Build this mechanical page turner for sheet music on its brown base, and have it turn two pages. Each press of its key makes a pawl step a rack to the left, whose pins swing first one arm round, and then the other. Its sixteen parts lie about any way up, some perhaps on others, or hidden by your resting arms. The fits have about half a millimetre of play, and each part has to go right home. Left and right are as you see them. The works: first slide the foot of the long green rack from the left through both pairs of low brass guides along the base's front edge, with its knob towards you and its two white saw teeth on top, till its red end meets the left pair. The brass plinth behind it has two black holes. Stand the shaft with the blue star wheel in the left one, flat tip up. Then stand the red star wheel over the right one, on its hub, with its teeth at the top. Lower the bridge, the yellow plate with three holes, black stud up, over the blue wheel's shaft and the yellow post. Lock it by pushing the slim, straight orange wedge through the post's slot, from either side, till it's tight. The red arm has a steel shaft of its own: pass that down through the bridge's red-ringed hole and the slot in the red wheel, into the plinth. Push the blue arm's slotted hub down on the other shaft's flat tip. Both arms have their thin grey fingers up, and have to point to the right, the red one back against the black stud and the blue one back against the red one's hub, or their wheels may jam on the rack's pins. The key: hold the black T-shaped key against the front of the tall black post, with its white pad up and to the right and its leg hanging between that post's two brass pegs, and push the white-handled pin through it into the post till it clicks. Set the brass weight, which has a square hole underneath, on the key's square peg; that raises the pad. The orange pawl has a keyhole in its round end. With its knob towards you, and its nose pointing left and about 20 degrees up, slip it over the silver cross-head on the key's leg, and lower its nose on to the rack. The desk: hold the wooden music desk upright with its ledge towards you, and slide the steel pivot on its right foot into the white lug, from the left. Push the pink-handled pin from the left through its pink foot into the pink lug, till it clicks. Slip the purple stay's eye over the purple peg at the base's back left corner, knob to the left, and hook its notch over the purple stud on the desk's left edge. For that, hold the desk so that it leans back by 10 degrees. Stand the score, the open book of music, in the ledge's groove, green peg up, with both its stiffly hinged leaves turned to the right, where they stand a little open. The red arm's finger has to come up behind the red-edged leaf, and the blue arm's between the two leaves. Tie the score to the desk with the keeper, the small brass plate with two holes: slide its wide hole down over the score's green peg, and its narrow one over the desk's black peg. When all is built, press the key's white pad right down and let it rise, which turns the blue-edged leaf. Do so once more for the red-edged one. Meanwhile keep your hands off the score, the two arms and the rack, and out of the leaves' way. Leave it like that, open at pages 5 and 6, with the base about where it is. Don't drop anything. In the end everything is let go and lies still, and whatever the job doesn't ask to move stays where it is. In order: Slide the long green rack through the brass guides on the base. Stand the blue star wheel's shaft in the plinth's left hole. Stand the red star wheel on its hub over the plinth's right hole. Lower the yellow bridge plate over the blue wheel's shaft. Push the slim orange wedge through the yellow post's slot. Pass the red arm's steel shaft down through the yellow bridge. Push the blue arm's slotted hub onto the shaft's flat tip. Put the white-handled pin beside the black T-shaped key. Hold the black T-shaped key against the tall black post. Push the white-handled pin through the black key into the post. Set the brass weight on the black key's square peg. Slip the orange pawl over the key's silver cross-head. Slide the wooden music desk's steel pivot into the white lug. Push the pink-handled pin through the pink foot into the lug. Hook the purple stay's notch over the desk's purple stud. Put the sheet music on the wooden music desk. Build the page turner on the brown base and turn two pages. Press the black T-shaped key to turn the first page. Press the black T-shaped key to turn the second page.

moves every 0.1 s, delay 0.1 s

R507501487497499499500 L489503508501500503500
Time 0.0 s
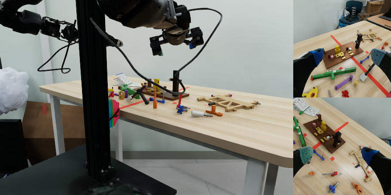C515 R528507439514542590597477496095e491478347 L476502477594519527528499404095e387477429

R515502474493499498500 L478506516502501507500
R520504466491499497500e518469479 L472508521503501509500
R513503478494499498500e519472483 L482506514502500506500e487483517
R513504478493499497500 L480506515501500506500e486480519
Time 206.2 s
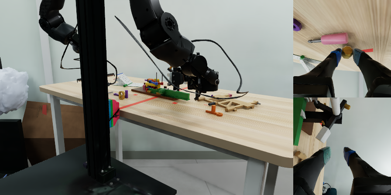C515 R546530452497503600497400503024e509493382 L443558489492588546409512462024e405479470

L514486491486495488490
L519483489487495488490
L523480485487495488490
L526479483486496488490
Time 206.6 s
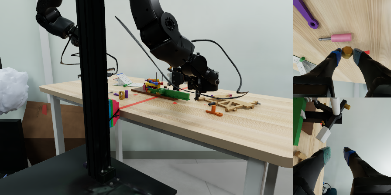C515 R546530452497503600497400503024e509493382 L447553485503596529414517452024e401474472

L529480482486496489490
L529480482488496489490
L522486487492498492490
L523489485492498493490e507497507
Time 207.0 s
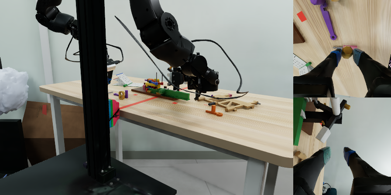C515 R546530452497503600497400503024e509493382 L458546477516598510420519443024e401472474

L528488482490496491490e510499508
L525489484491498492490
L526492483491498492490
L531494481489497491490
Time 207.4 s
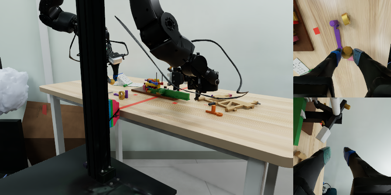C515 R545530452497503600497400503024e509493382 L466543471524597501424519438024e403472475

L529495482490497492490
L528498486491497493490
L532500483490496492490
L530500485491496492490
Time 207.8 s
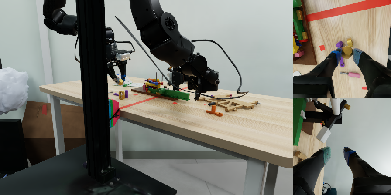C515 R545530452497503600497400503024e509493382 L477542464535593488429518432024e408476475

L529503485490497492490e516508500
L531507483489496492490e519510499
L528507485491497493490
L527509485490497493490
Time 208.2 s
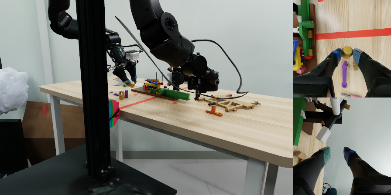C515 R545530452497503600497400503024e509493382 L489543458547586478435517426024e414481474

L529511485489496492490
L524510487491497494490
L522512487490497494490
L523514487489496493490
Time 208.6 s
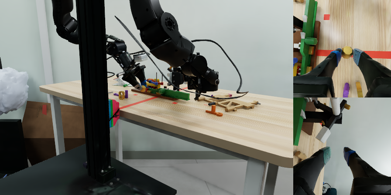C515 R545530452497503600497400503024e509493382 L500546453557576470440513421023e421485471

L519513488490497494490
L514512490491497495490
L512510492492497495490
L510508492493498496490
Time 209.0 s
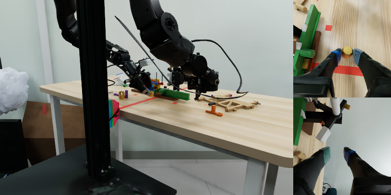C515 R545530452497503600497400503024e509493382 L508550449565566463445509417023e427488467

L509507493494498496490
L506505495496499497490
L505504495495499497490
L506504495493498496490
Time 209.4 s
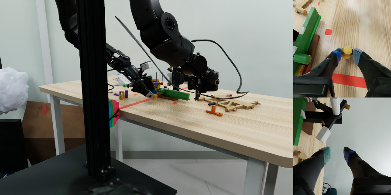C515 R545530452497503600497400503024e509493382 L512553447571558460447505415023e432490465

L506505495493498496490
L505505495493498496490
L504504496495499497490
L502502497
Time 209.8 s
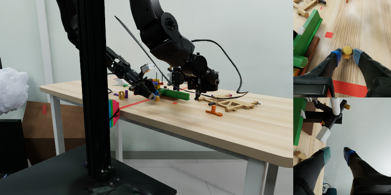C515 R545530452497503600497400503024e509493382 L514555446575551458450501413023e435491463

L501500498
L501499497
L501499497
L501498497
L501499498
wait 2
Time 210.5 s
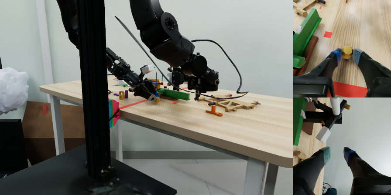C515 R545530452497503600497400503024e509493382 L514555446575550457450501413023e436491462

hold
hold
L500499500495499496490
L499499500491499493490
L497503502491499494490
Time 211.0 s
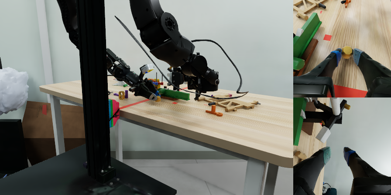C515 R545530452497503600497400503024e509493382 L514554445578544455450498413023e438491461

L498503505492499493490
L499502505491499493490
L498503505496498498490
L498504507
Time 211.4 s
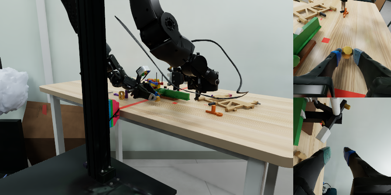C515 R545530452497503600497400503024e509493382 L514554444582529451451492413023e448491456

L499502505
L501500502
hold
L501499502
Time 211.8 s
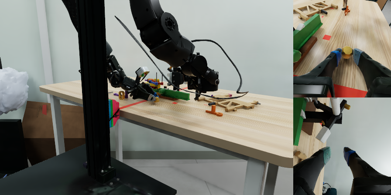C515 R545530452497503600497400503024e509493382 L513554445582530452452492413023e450491454

hold
hold
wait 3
L500500500500501500514
L500500500500501500510
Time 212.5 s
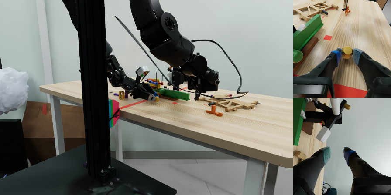C515 R545530452497503600497400503024e509493382 L513554446582530452451492413024e450490454

L501500500500500500507
hold
hold
hold
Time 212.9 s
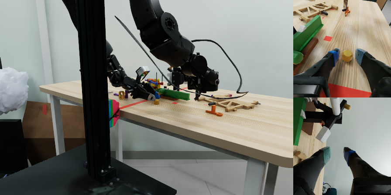C515 R545530452497503600497400503024e509493382 L514554446582530451451492413033e448491456

L494499503
L490497506
L484496510e457505521
L483491506
L491493502
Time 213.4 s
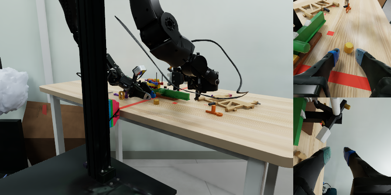C515 R545530452497503600497400503024e509493382 L509553450582532452451493413033e440491460

L496496499501495505505
L498499499502490511505
L499495495502489510500
L501494494502488510500
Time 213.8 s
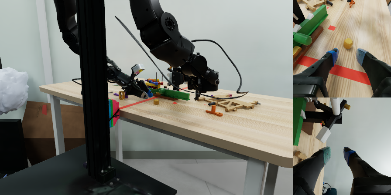C515 R545530452497503600497400503024e509493382 L507553450581542460460490409037e429492461

L502494494502488511500
L501495494502488511500
L502494494502488511500
L501496493502488511500
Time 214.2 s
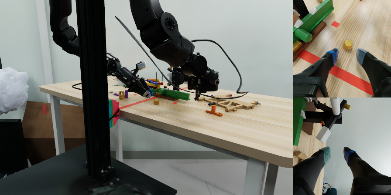C515 R545530452497503600497400503024e509493382 L507552448578559479481490402037e421493457

L503496493503488511500
L504496491502488511500
L505495492502488511500
L503497493502488512500
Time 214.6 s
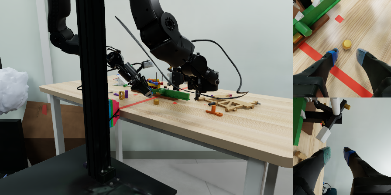C515 R545530452497503600497400503024e509493382 L508552447568573495501493400037e422495452

L503497494502488511500
L503498494502489511500
L502500495503489512500
L502501496503488512500
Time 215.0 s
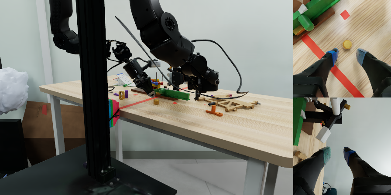C515 R545530452497503600497400503024e509493382 L509552446556582508517498401037e427496448

L502500498501493507500
hold
L499501501
hold
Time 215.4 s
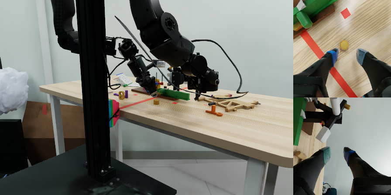C515 R545530452497503600497400503024e509493382 L510551445549586513525501403037e432497446

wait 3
L500506503500503501500
L501510505499505501500
L501511507499504501500
L500507505
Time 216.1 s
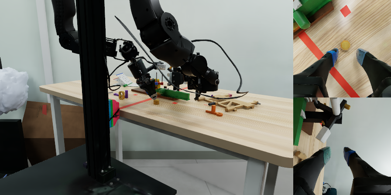C515 R545530452497503600497400503024e509493382 L510554445548587511520501402037e432497447

L502505503
L504505501e506498506
L505506500e507498506
L506505501
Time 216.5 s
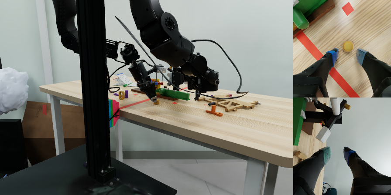C515 R545530452497503600497400503024e509493382 L510557447547588510520500402037e434496448

L505506500
L505503498
L502501499499501500463
L501499499499501499463
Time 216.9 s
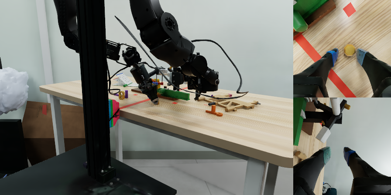C515 R545530452497503600497400503024e509493382 L512558447547588510520501402023e436496449

L501499500500500499478
L501500499499500500479
L500500499499500500479
L500500499500500500479
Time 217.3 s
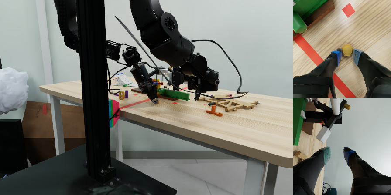C515 R545530452497503600497400503024e508493381 L512558447547588510519501402022e436496449

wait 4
R494492498498500508500 L495492501498500499490
R487484496497499515500 L491483502497501499490
R476472494497499516500 L486470505493501498490
R469465495497499516500 L485460506489502496490
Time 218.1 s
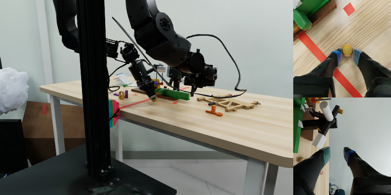C515 R541524452496507600515401507024e503493375 L508553447547588504518495402022e431495452

R467462495497498513540 L492451511488502494490
R470464496498499512540 L499448511486503494490
R478474497499499509540 L509453511487503494490
R486484498499499506537 L516459515491501494490
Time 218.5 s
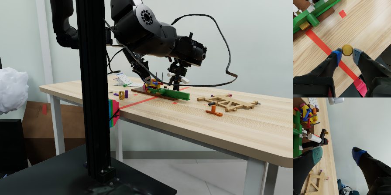C515 R529511450493509599532406511070e494491364 L506535450552584484513474404022e426493458

R490489498499500505524 L516465512491501495490
R494493499500500503509 L518466511490502496490
R498497499 L521466511490502496490
L521468512491501496490
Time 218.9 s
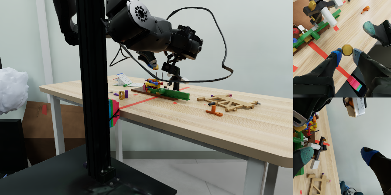C515 R527509450492510599536408512093e492490362 L512523453555578472509461409022e430491462

L519468512491501496490
L519467511491502496490
L518468511491501496490
L511480507494500498490e509488514
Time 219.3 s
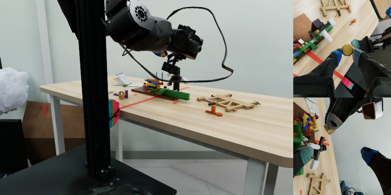C515 R527509450492510599536408512093e492490362 L519510456558571460505448415022e438488467

L508483506495501499490e506488514
L506483508496501499490
L507482508496500498490
L506483505496501498490
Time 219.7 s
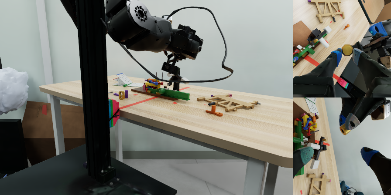C515 R527509449492510599536408512093e492490362 L523502459560566454503441419022e442484471

L505487503496501499490
L504488504497500499490
L503490503498500499490
L503490503498500498490
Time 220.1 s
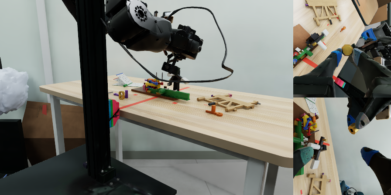C515 R527509449492510599536408512093e492490362 L524499460560563451501438422022e444482472

L503491502497501499490
L503491502
L503491502498500499490
L501494501
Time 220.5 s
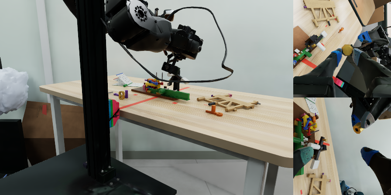C515 R527509449492510599536408512093e492490362 L525495460560561448500435424022e445481472

L501497501
L500498500
L500498501
L500498500
L500498500
L500498501
L500499501
hold
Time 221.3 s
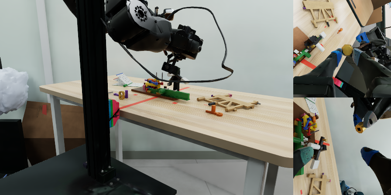C515 R527509449492510599536408512093e492490362 L525495460560560448500435424022e445481472

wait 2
L495514500505497502490
L489528500509494504490
L485534497509495505490
L484534496508495505490
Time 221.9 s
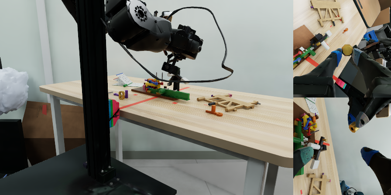C515 R527509449492510599536408512093e492490362 L523501461561566456506441420022e442483471

L485534497509494505490
L483536497509494505490
L483536496509495505490
L483536496509495505490e481506494
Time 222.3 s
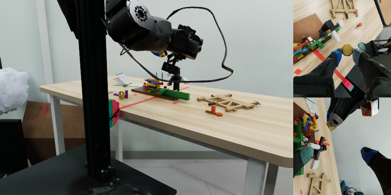C515 R527509449492510599536408512093e492490362 L517514462560575471517453414022e434487468

L484535495509495505490
L483536496510495505490
L483536495509495505490
L483536496509495505490
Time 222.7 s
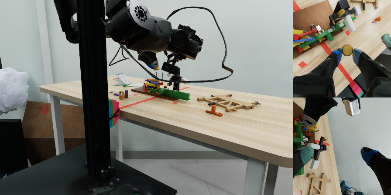C515 R527509449492510599536408512093e492490362 L510530461556582489528468409022e428490465

L483535496510494505490
L482536496510493506490
L484533495508495506490
L488528496508495506490
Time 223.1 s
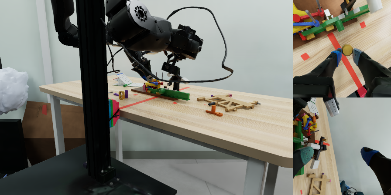C515 R527509449492510599536408512093e492490362 L505541461551586504537482409022e425492461

L491523497508495505490
L492520495506496504490
L493517496505497503490e500507483
L495511497504498502490e499506484
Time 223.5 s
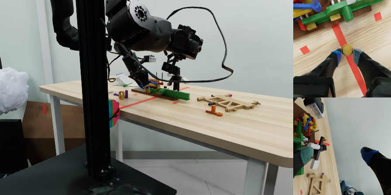C515 R527509449492510599536408512093e492490362 L502549461545588517544494410022e425494457

L496509496502498501490
L497509498502499501490
L497509498503499502490
L497509498503498502490
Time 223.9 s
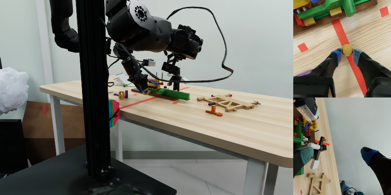C515 R527509449492510599536408512093e492490362 L501553461543588522547499412022e425495452

L498509497502499501490e501504486
L497509497502499501490e500504484
L496507497
L498503498
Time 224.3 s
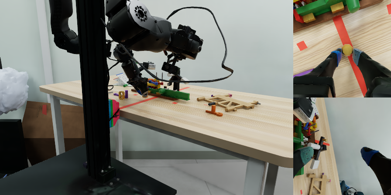C515 R527509449492510599536408512093e492490362 L500555461541588525548502413022e426496449

hold
hold
hold
hold
hold
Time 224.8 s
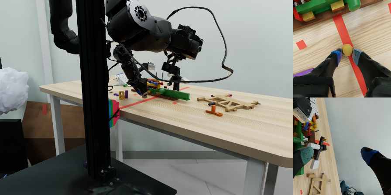C515 R527509449492510599536408512093e492490362 L500556461541588525549502413022e426496449

hold
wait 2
L500503499
L500505499
L499507499
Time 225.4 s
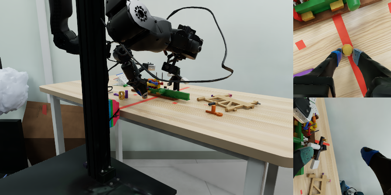C515 R527509449492510599536408512093e492490362 L500557460541588525549503413022e426496448

L500506501
L500506501
L500506500
L500504500e500501494
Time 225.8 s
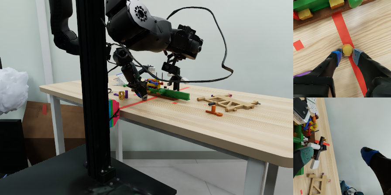C515 R527509449492510599536408512093e492490362 L500558461542587526548503413022e426497448

L497503499e499501495
L496503498
L496503498
L496503498
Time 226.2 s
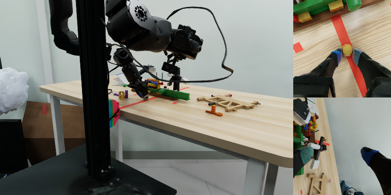C515 R527509449492510599536408512093e492490362 L501558461543586526548503413022e427497446

L496503498
L496503499
L497503499
L497502499
L497502499
L500500500500500500490
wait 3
L500500500500500500514
L500500500500500500510
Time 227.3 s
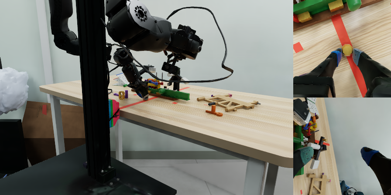C515 R527509449492510599536408512093e492490362 L501558461542587526548503413023e427497446

L500500500500500500507
hold
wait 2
L499494498
L496489497
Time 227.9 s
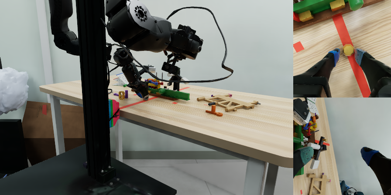C515 R527509449492510599536408512093e492490362 L500558461541587526549503413031e426497447

L494483496
L496476498502500497500
L500481500502508497506
L503488502501515497506e491497507
